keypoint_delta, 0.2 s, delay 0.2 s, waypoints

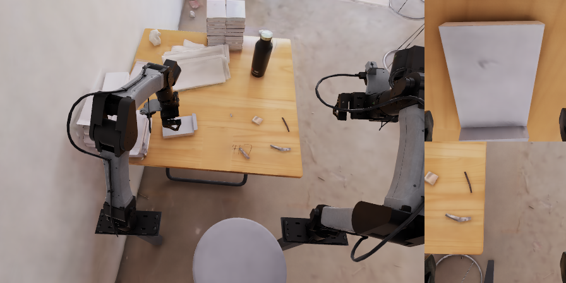R 394 547 396, 2 88 47, 100 1 -4, 98. L -146 794 540, 9 100 1, -14 1 99, 98. Camera 867, 0 88 48, 100 0 0

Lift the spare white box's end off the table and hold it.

L505513501503503496503498496
